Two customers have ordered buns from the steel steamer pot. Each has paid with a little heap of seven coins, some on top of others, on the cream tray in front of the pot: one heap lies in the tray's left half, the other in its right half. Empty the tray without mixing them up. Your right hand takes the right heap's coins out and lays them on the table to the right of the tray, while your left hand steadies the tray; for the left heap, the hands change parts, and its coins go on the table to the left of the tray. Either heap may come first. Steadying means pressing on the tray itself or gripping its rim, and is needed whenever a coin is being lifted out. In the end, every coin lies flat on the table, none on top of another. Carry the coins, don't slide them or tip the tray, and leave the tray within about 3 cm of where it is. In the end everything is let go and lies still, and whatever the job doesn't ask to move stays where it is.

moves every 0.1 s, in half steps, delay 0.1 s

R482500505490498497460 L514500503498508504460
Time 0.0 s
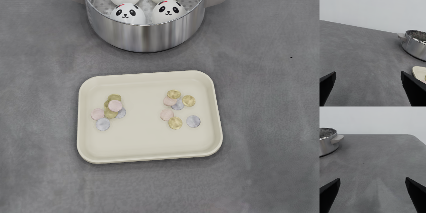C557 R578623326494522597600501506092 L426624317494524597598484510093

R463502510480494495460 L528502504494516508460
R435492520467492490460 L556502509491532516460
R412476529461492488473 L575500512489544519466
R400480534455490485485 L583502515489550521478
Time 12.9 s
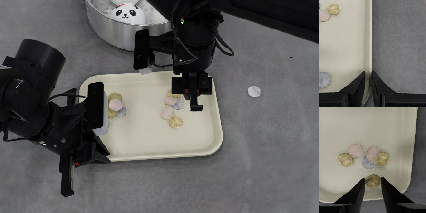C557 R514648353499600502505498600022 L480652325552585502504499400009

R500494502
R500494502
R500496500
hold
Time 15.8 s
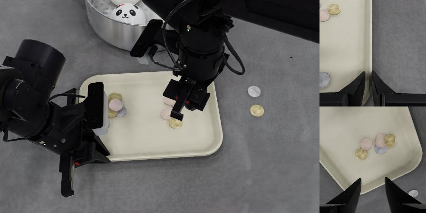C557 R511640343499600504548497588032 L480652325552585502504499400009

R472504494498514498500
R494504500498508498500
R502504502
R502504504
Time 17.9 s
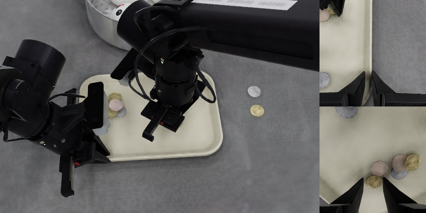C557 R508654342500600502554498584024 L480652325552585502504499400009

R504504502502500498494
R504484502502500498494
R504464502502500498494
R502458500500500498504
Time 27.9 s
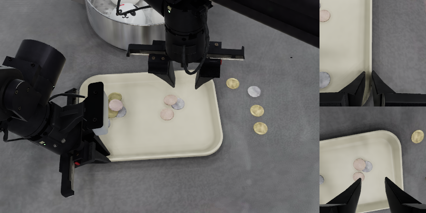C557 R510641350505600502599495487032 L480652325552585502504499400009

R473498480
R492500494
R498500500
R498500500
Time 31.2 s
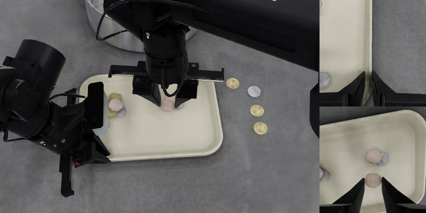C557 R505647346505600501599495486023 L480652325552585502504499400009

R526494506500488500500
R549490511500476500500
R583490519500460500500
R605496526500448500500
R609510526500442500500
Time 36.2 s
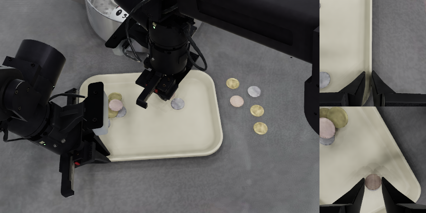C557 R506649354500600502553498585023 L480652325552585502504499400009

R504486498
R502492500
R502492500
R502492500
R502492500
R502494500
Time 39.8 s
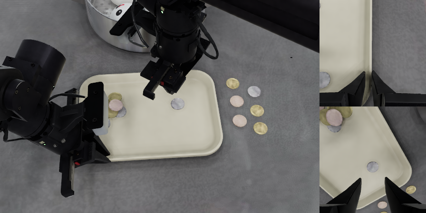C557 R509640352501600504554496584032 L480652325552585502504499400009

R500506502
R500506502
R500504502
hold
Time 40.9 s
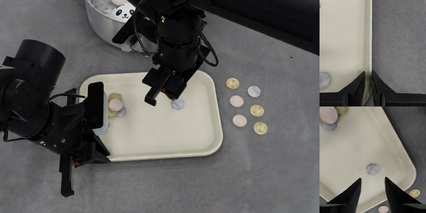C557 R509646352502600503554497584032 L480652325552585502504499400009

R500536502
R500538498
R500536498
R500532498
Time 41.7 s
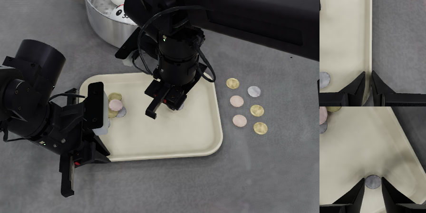C557 R509654352500600503554498584023 L480652325552585502504499400009

R506486502500498498494
R506466500500500498494
R504460498500500498504
R502462496
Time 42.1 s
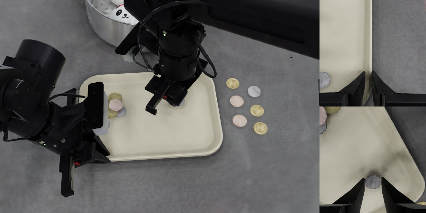C557 R509650353500600503554497584023 L480652325552585502504499400009

R502476496
R502488496
R500494496
R500494498
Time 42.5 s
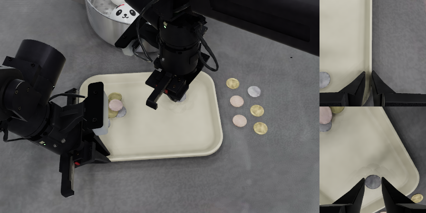C557 R510648352501600503554497584023 L480652325552585502504499400009

R500494498
R500494498
R498496498
hold
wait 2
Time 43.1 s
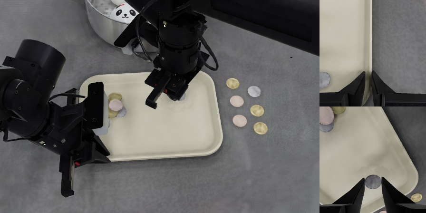C557 R509647352501600503554497584023 L480652325552585502504499400009

hold
R523494485500486500500
R546488471500474500500
R573488454500458500500
R587492447502448502500
R594508441502440502500
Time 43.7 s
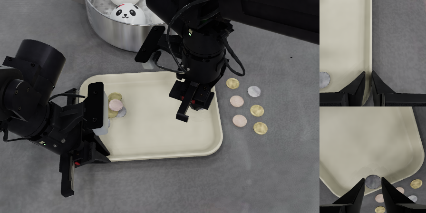C557 R520645344502600502538497592023 L480652325552585502504499400009

R589520443502438504500
R562540462500448504500
R533550478500458504500
R508544492502474504500
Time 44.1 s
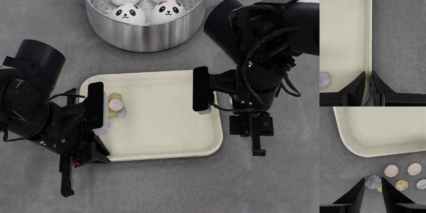C557 R536649335501600502505498600023 L480652325552585502504499400009

R498528498500488504500
R494514502500498504514 L500500500500500498518
R498510498498500504510 L500500500500500498518
R498492496498500504506 L502494500500500498513
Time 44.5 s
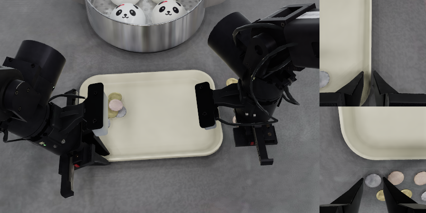C557 R536654335500600503497497600033 L480653324551586501505498400024

R498474494 L506486504
R481456489497500518493 L506466504
R463446486494500532493 L506446506
R437458476493500546500 L507448510500482500506
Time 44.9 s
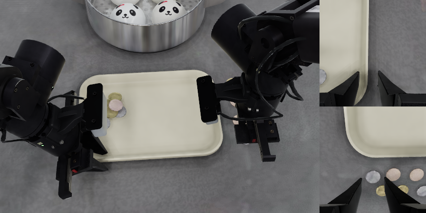C557 R534647334491600503497497600027 L479649324551586500505498400026

R420470469491500550500 L505462510494464506506
R408496467491500554500 L505472518489448509500
R406512466493500556500 L502472526487438509500
R431526478495500546500 L502476532487434509500
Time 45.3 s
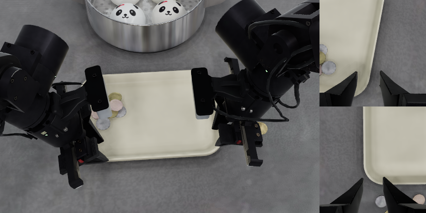C557 R520646328463593499497500600026 L479644326543590508532493406031

R454530491496500538500 L502480532485434509500
R476530499499502522500 L502482534485434511500
R488528499497502512500 L502486534485434511500
R492514500498502506480 L500488534487434511500
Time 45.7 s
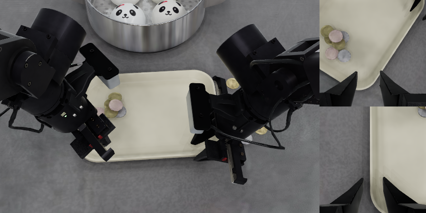C557 R515652327450586499497500600026 L478642331530595513567489427031

R494504498498500504480 L500490534487434511500
R496500498498500504490 L500492534487434511500
R496500496 L500492534487434511500
R496500496 L498492534485434513500
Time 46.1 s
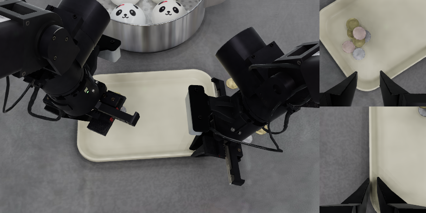C557 R515652327449586499497500600009 L478641337515598513591491460031

R496502496 L498494534485434513500
R498500496 L498496526489446509500
R498500496 L499496518494456508500
L501494512498476504500
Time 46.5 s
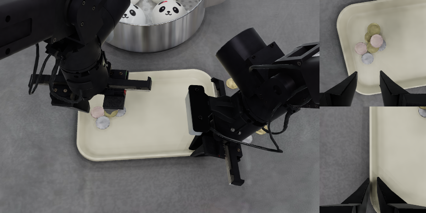C557 R514652327448586499497500600009 L477641341503600507600497494031

L504496508500490500500
L504496506
L506496508
L506496508
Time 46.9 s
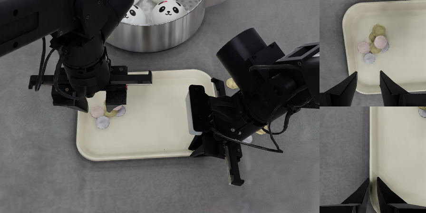C557 R514652327448585498497500600009 L477641341502600506600498498031

L506496508
L504496508
L504496506
L504498502
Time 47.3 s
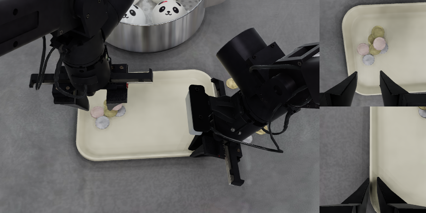C557 R514652327448585498497500600009 L477641342502600507600498498031

hold
hold
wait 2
L496520500
L492538500
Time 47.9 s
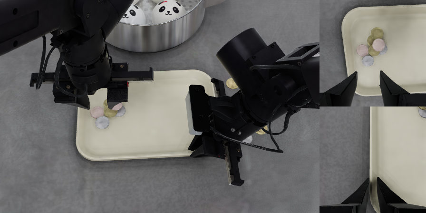C557 R514652327448585498497501600009 L477641342503600508600498498031

L494544500
L496540502
L500538502
L500538502
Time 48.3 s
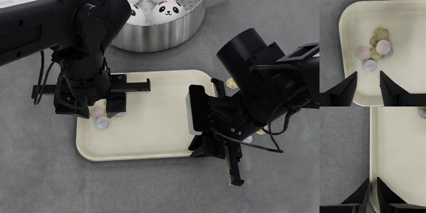C557 R514652327448585498497501600009 L476648342503600507600497499031

L500534500
L500530500
L500520500500502498485
L500512500500502500485
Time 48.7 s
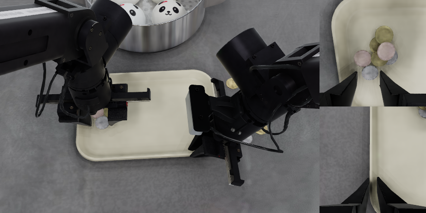C557 R514652327448585498497501600009 L476654342503600508600498499029

L504506500500502498491
L504502500500502498494
L504482500500502498494
L504462500500502500494
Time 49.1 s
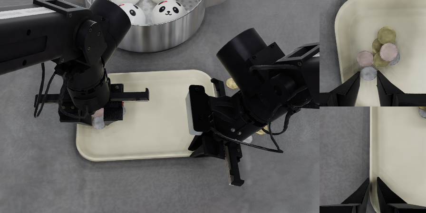C557 R514652327448585498497501600009 L476653342503600508600497500023

L502458498500502500504
L500462496
L498480494
L500490496
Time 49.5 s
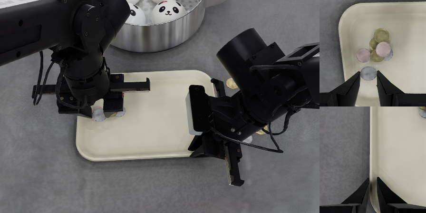C557 R514652327448585498497501600009 L476647342504600508600497499023

L500496496
L500496498
L500496498
L500496498
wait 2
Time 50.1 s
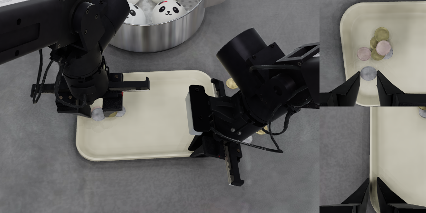C557 R514652327448585498497501600009 L476647342503600507600497499023

hold
hold
L477494509500496500500
L453488517500492500500
L418488529500484500500
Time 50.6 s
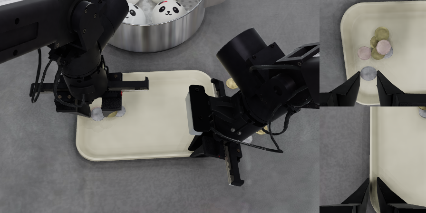C557 R514652327448585498497501600009 L473646343503600507600496500023

L400492536500482500500
L396508536500480500500
L398522534500482500500
L428540526500484500500
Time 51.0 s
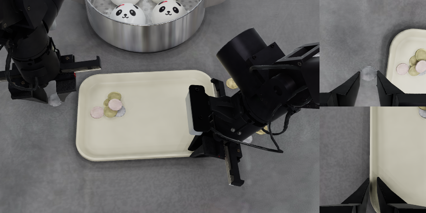C557 R514652327448585498497501600009 L453646350502600509599497514023

L457554516500488500500
L486548505
L496534506
L500520504500498500514
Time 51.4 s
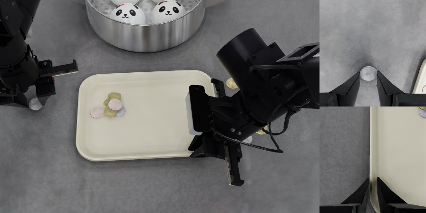C557 R514652327448585498497501600009 L448653352501600508598497519023

L500514502500498500510
L498494500500498500506
L500476500
L524454497498494504500
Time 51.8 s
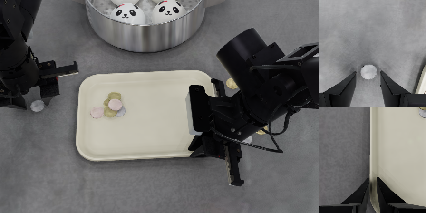C557 R514652327448585498497501600009 L448653352501600508598497519033

L550440499498488506500
L587450493495482510500
L601464490495476512500
L611486486493474514500
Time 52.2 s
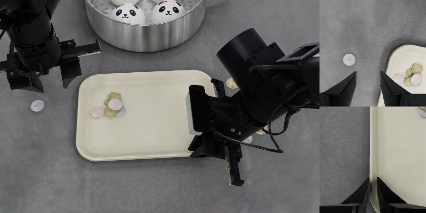C557 R514652327448585498497501600009 L460642353499600509597499524033

L611494488493472514500
L583502491493474514500
L555508491495480512500
L518508493496486508500
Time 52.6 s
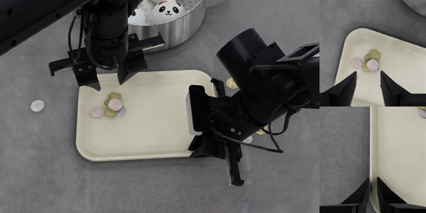C557 R514652327448585498497501600009 L482640351492600506594505534033

L498508498498492506500
L492506500500494504500
L492508502
L492508502
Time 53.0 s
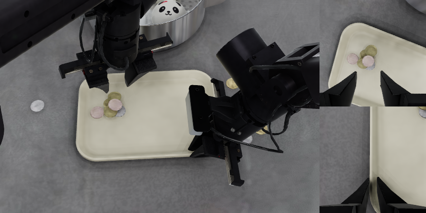C557 R514652327448585498497501600009 L483640351491599504592507538033

L492506504
L494504502
L498504502
hold
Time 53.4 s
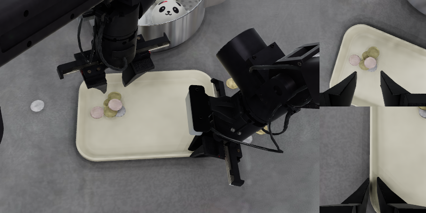C557 R514652327448585498497501600009 L482640351489599504591508539033

hold
hold
hold
L500520500495500510500
L498540498491500518500
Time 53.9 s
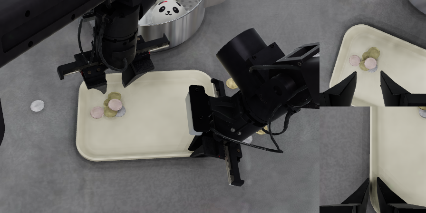C557 R514652327448585498497501600009 L482641351488599504591509540033

L496548492489500521500
L496540492491498519500
L498528496495498512500
L498524496498500506500
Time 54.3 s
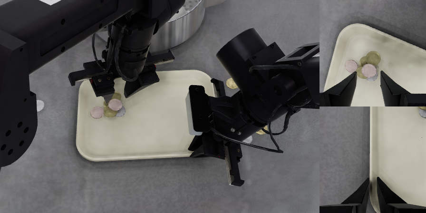C557 R514652327448585498497501600009 L482649351477597499589521539033

L498524496
L498528498
L500518498498500500484
L500512498498500500484
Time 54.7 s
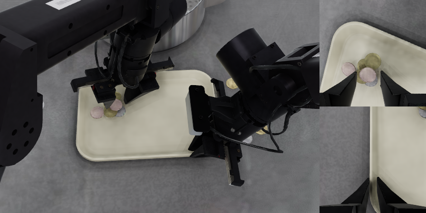C557 R514652327448585498497501600009 L483653351476597499589522539027

L498508496498500502490
L496504494496500502494
L496484496496500502494
L496464494496500502494
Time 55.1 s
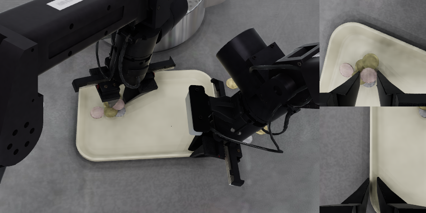C557 R514652327448585498497501600009 L483652351476597499589522539023

L496458494498500502504
L496464494
L496476494
L498486496
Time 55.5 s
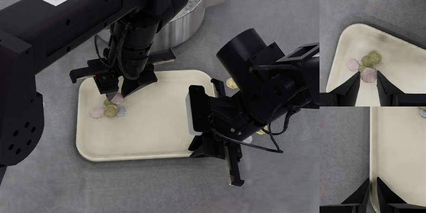C557 R514652327448585498497501600009 L482647351476597498589523539023

L498492496
L498494498
L498494498
L498494498
L500494498
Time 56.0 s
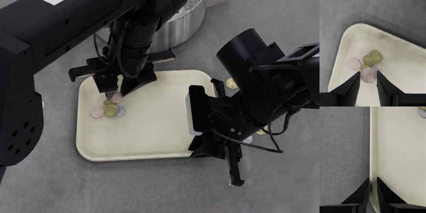C557 R514652327448585498497501600009 L482647351475597498589524539023

L500496498
hold
hold
hold
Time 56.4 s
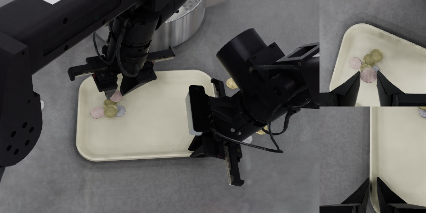C557 R514652327448585498497501600009 L482646351476597498589523539023

hold
L472496492500508494500
L443490489503516488500
L411488487505526478500
L391494488508534472500
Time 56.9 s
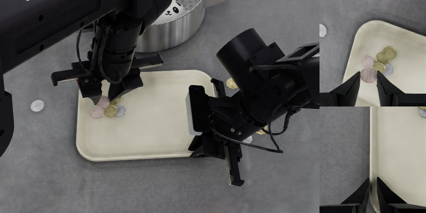C557 R514652327448585498497501600009 L475645347478598499592521534023

L387512483508540470500
L393524486510542471500
L426540494510538475500
L462548502509532479500
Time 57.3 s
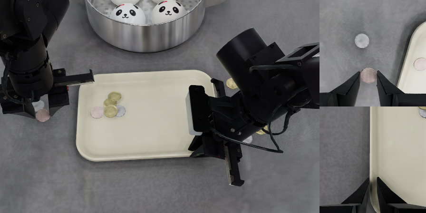C557 R514652327448585498497501600009 L451647342494600504598505517023

L494540508507522484500
L503526510505512490500
L509512511504506494514
L508508506502504496510
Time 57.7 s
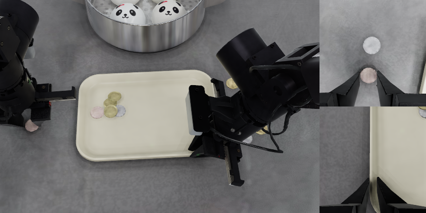C557 R514652327448585498497501600009 L447654342500600507600499506025

L506488504502502496506
L506472504
L528450508500512496500
L549438513500524496500
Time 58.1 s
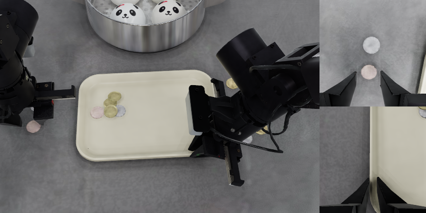C557 R514652327448585498497501600009 L448650343501600508600499505033

L583448513500532496500
L601460514498536496500
L613480515496536496500
L613488517496536498500
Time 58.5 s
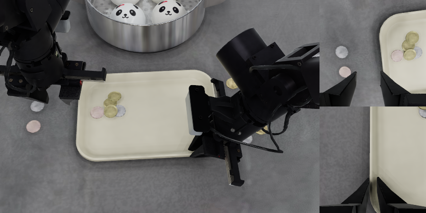C557 R514652327448585498497501600009 L465641347503600508599499484033

L589498513498530498500
L566502508498522498500
L534502504498512496500
L514502503498506496500
